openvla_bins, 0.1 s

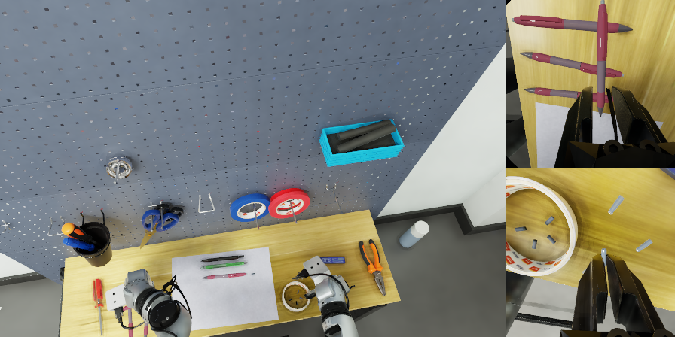R 191 351 1070, -5 35 94, 88 -42 20, 4. L -292 356 1032, -12 52 84, -30 -83 47, 19. Camera 1132, 1 -49 -87

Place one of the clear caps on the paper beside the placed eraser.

125 125 125 130 124 119 3 128 128 128 128 128 128 60
